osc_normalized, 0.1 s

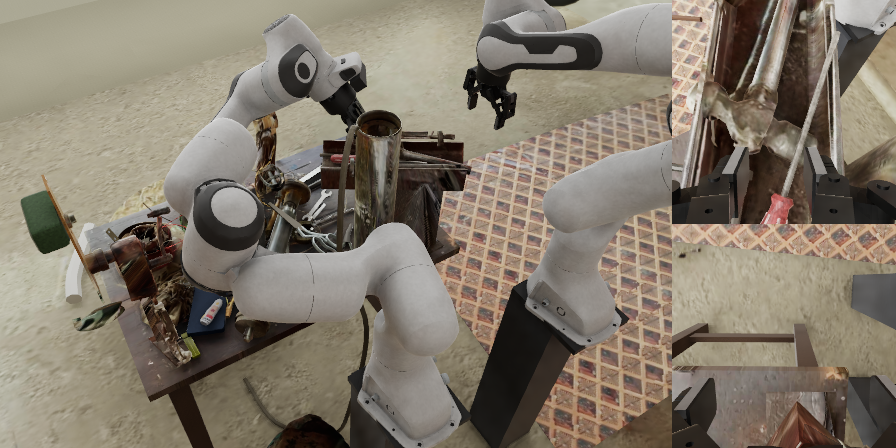R 338 -228 310, 1 -2 -100, -100 -2 -1, 85. L 405 47 312, -37 -47 -80, -85 51 10, 31. Camera -470 640 1150, 59 -34 -73, -50 -86 -1

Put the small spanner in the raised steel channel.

[0.000, 0.000, 0.000, 0.000, 0.000, 0.000, -1.00, 0.001, -0.001, -0.002, 0.002, -0.004, 0.000, 0.26]
